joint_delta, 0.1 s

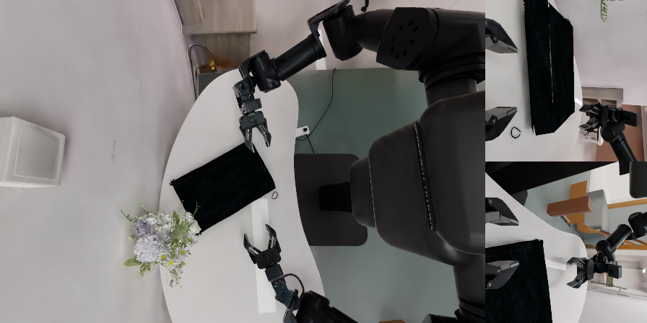R joints -6 -45 36 -77 -20 -29 81, 269 -173 114, -31 87 -38, 94 34 -1, 50. L joints 21 38 -21 -93 13 -17 -40, 286 121 78, 37 -88 -32, -92 -39 0, 73. Camera 333 23 894, 0 -18 -98, -100 1 0

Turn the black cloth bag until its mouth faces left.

R473517509524504492527499 L474489495543504476479506
